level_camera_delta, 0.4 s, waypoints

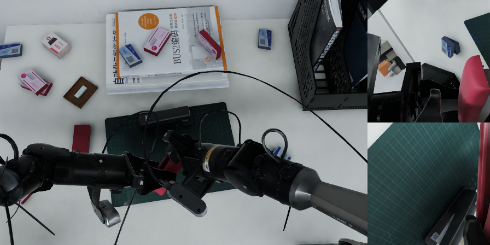R -11 715 226, -51 79 34, -69 -61 39, 25. L -41 708 186, 88 46 5, -43 76 48, 69. Camera 854, 0 93 38, 100 0 0

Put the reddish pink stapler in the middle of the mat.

R500500500500500500491 L459480496508505505501
